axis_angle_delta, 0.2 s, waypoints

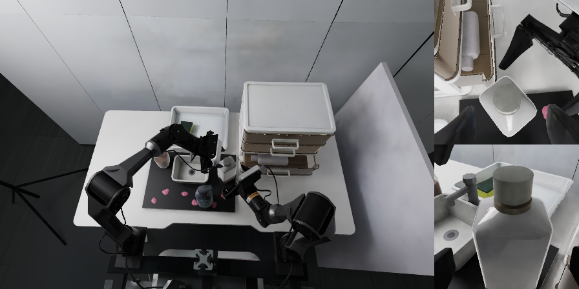R 247 -80 141, 78 53 -35, 56 -83 0, 100. L 278 -36 222, -6 -70 -71, -100 8 1, 61. Camera -86 -45 1047, 46 3 -89, 4 -100 -1

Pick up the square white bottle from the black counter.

right position: 1.8 1.3 -0.6; rotation: 0.03 0.63 0.78 0.3
left position: 0.1 -1.4 -1.8; rotation: 0.04 -0.32 0.95 1.6; gripper: 6.0
